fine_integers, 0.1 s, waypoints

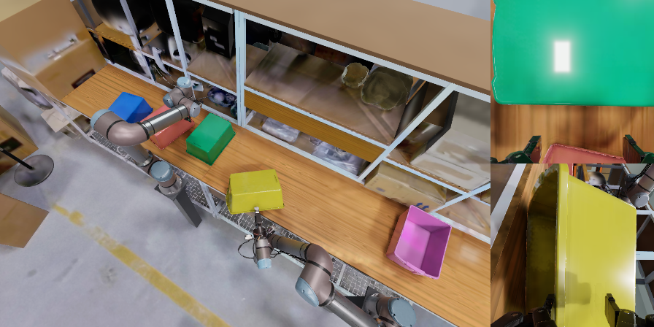R 111 109 113, 79 61 8, -6 -5 100, 56. L 438 790 195, 0 -1 -100, -100 1 0, 88. Camera -303 -58 1479, 41 25 -88, 51 -86 0
11107,10941,11280,7864,15953,17294,5618,43799,79045,19472,22100,-22247,24,8758

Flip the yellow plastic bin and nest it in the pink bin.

11429,11164,13397,7903,15856,17227,5675,43792,79045,19455,22117,-22313,-17,8760
